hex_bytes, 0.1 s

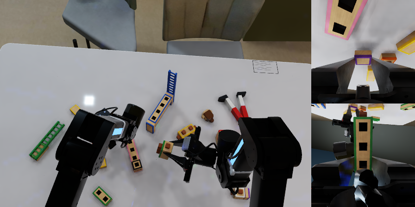R 46 852 337, -95 16 28, -27 9 -96, 31. L -152 996 449, -37 86 35, -71 -1 -71, 31. Camera 1023, 1 86 50, 100 -1 0

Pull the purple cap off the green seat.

800800800800800800FFF8157FB81D800800800FFF
